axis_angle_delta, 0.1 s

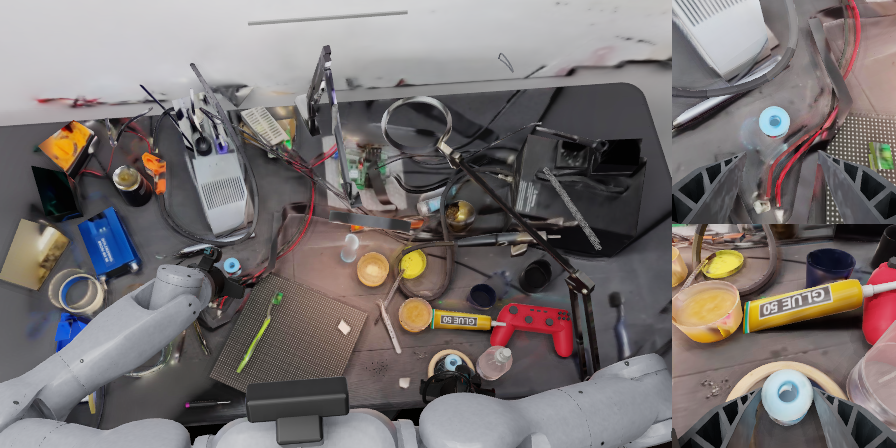R 189 -288 35, 71 -15 -69, -21 -98 1, 35. L 395 171 84, 43 -17 -89, -37 -93 0, 54. Camera -28 -36 1335, 39 -3 -92, -8 -100 0

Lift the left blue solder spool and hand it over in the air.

right position: 0.0 0.1 -0.1; rotation: 0.69 -0.13 0.71 0.2; gripper: 0.0
left position: 0.9 0.0 -0.4; rotation: -0.57 -0.62 0.54 1.1; gripper: 5.4
